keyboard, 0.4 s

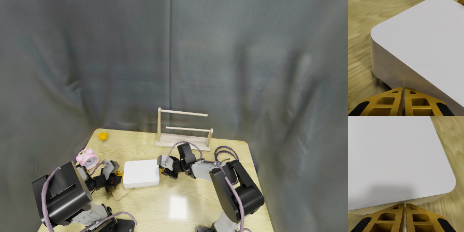R -39 762 332, -80 59 11, 7 -9 99, 0. L -238 772 305, 70 51 50, 66 -20 -72, 0. Camera 808, 3 73 68, 100 -3 0

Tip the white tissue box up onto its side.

R> d8 r19 s1 k6 e2 l1 L> d6 r21 w3 k5 l2
